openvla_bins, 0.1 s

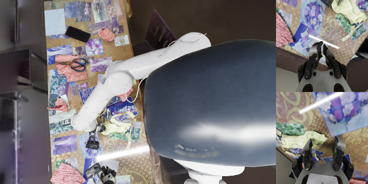R -241 239 958, 11 40 91, -99 -8 15, 71. L -167 412 803, -27 -19 94, 82 -57 12, 0. Camera 1002, 0 -20 -98

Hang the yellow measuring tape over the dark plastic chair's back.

127 128 128 128 128 128 148 128 128 128 128 128 128 0
